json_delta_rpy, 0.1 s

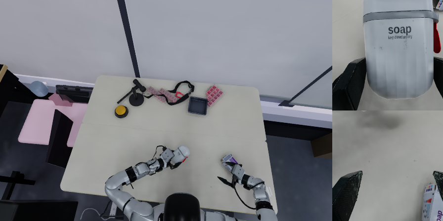R 223 -227 101, 39 75 -53, 87 -49 -5, 81. L 281 9 68, 41 -77 -48, -82 -55 18, 67. Camera 71 57 1116, 42 2 -91, 6 -100 0

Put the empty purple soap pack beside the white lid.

{"right": {"position": {"x": -2.3, "y": -12.3, "z": -1.1}, "rotation": {"roll": -0.2, "pitch": 0.0, "yaw": -1.7}, "grip": 1.00}, "left": {"position": {"x": 0.9, "y": -4.0, "z": -1.2}, "rotation": {"roll": 1.2, "pitch": 0.8, "yaw": 2.1}, "grip": 0.32}}
